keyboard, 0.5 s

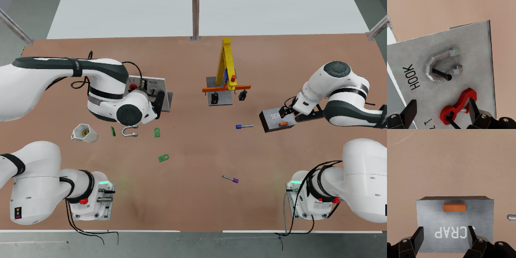R 470 814 383, 3 100 1, -98 3 -18, 68. L -245 722 462, -15 72 67, -28 62 -73, 77. Camera 935, -1 93 36, 100 1 0

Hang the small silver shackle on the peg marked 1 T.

L> d13 f1 s2 k3 e17 j11
